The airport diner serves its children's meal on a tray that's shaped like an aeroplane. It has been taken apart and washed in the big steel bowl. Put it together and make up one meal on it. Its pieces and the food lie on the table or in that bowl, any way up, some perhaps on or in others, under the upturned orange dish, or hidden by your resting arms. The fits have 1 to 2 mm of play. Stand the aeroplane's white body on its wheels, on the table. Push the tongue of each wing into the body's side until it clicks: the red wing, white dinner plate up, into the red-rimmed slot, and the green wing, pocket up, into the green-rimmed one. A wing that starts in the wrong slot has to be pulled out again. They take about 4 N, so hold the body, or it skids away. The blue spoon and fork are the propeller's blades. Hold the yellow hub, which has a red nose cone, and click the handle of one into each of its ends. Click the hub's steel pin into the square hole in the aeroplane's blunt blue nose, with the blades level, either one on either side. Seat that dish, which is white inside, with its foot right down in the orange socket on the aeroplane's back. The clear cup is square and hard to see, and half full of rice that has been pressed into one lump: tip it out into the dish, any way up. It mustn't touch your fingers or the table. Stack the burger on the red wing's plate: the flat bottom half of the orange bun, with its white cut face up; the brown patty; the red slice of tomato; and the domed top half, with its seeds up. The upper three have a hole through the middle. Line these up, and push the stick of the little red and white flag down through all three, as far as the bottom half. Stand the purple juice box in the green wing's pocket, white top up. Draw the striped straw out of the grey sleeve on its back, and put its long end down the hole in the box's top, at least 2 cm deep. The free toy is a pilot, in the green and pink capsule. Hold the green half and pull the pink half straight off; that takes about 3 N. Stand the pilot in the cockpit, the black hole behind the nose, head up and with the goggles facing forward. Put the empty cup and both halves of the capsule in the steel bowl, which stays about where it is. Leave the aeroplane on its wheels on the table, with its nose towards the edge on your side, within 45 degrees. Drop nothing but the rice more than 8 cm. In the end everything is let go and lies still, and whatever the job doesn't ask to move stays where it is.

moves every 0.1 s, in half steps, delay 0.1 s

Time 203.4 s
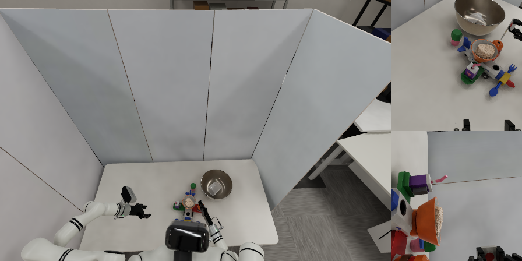C548 R509784357456497590505400499021e553748247 L435778341552582524557487419053e369696275

hold
hold
hold
R498506500
R496512500
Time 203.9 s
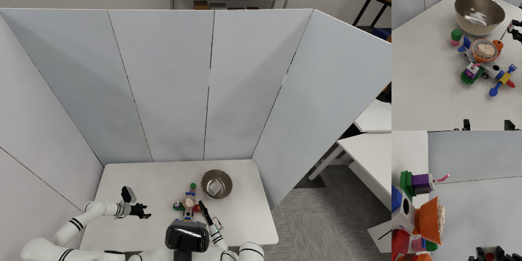C548 R509785357456497590505400499021e554748248 L435778341552582524557487419053e369696275

R498516502
R498512502
R498514502e514504517
R498514502e516504519
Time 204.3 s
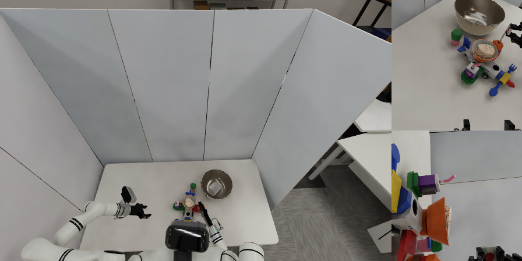C548 R508788357456497590505400499021e553749251 L435778341552582524557487419053e369696275

R504516502
R500514500
R500514502
R498514502
